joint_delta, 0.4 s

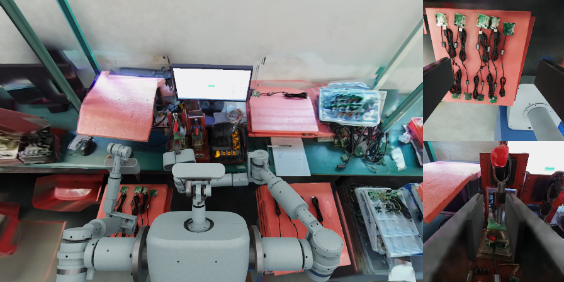R joints 21 111 -6 -68 -11 80 93, 599 151 284, 96 19 -22, 19 -98 0, 21. L joints -154 -88 102 -113 -7 132 -16, 446 415 150, -1 2 -100, 1 -100 -2, 88. Camera -121 -42 1389, 55 0 -84, 0 -100 0

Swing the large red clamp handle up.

R502497560549481443458479 L500500500500500500500499
